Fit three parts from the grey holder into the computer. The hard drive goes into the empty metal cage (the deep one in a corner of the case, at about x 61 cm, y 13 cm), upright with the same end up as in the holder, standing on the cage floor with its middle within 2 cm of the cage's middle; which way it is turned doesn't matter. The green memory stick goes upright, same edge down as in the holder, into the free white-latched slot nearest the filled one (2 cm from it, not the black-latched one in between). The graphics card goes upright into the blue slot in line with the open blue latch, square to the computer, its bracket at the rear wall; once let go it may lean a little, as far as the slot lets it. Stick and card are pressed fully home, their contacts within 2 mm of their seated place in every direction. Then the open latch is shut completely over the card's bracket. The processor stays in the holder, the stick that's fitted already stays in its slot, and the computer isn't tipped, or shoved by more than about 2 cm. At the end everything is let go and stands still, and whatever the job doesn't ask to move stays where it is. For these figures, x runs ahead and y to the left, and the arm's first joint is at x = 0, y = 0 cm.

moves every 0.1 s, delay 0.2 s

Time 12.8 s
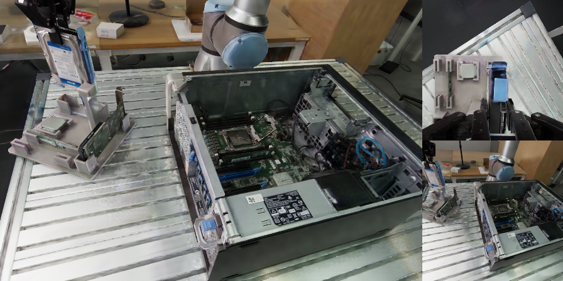C546 R426569388500600500529500596024

R529446488500497500490
R542457482500495501490
R556478477500494501490
R559489476500494501490
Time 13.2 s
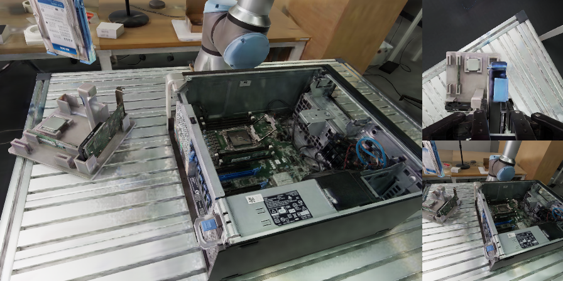C546 R432548385500600500527500596024

R562499475500494500490
R563499475500494500490
R563499475500494500490
R563500475500494500490
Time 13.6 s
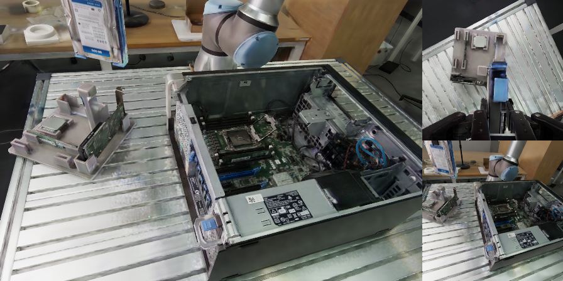C546 R453544376499600499520501598024

R562500475500494500490
R562500476500494500490
R562500476500494500490
R562500476501494500490
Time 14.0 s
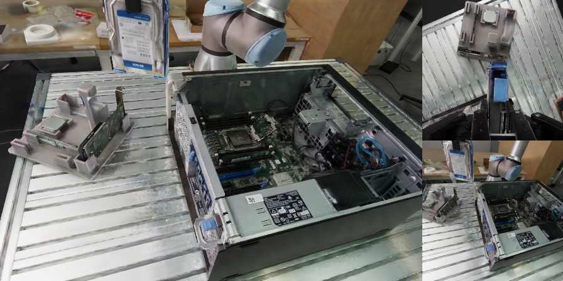C546 R476544366499600499512501599024

R562500475501494500490
R561499474500494500490
R562500475500494500490
R562499474499494500490
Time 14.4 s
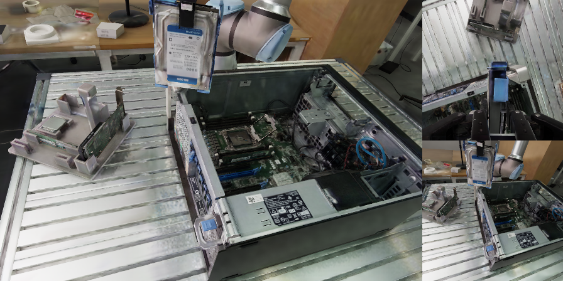C546 R498544357499600500505500600024

R562499473500494500490
R561499473499494500490
R561499473500494500490
R561500474499494500490
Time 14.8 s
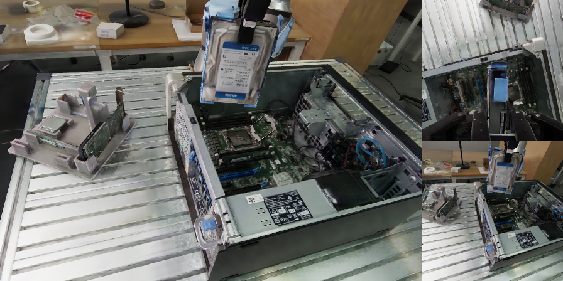C546 R520544348499600500497500600024

R562499473500494500490
R561500474499494500490
R562499473500494500490
R562500474500494500490
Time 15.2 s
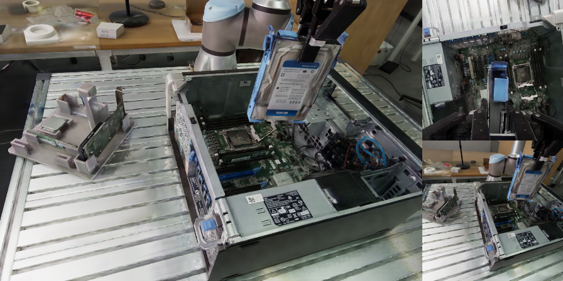C546 R542544339500600499490501599024

R562499473500494500490
R561500475500494500490
R561500475500494500490
R562500475500494500490
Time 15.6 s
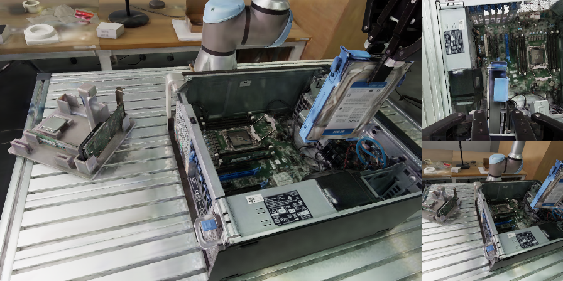C546 R564544329500600499482501598024

R559502476500495500490
R555505477500495500490
R536516485500497500490
R521525492
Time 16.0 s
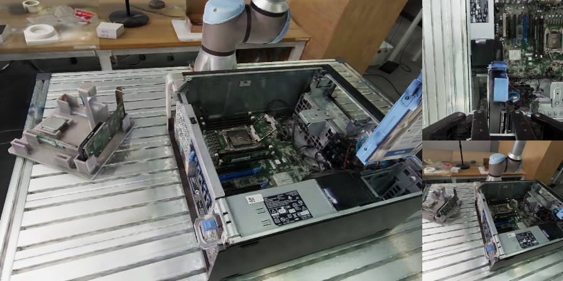C546 R586544320500600499475501597024

R506520498
R503509499
hold
hold
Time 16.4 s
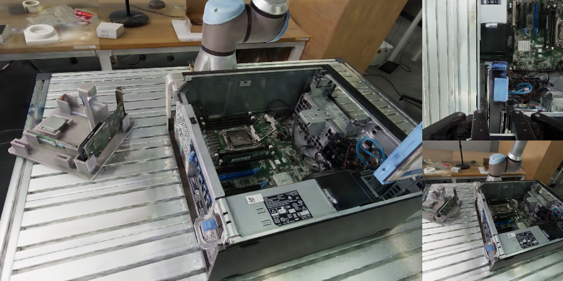C546 R593551317500600499473501596024

R499503500
R498507500
R500508501
R502506501
R503503501
R501502501
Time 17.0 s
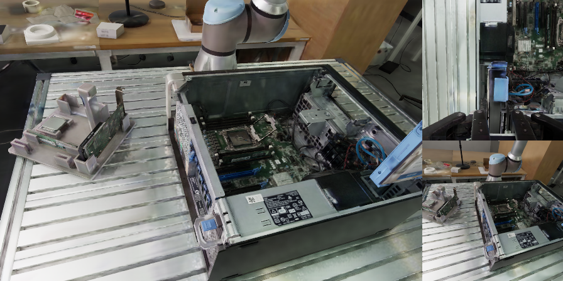C546 R593553317500600499473501596024

hold
hold
hold
hold
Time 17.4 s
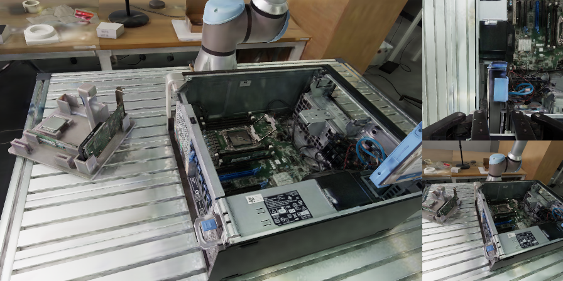C546 R594554317500600499473501596024

R500503500
R500508500
R500511500
R500510500
R500511500
R500513500
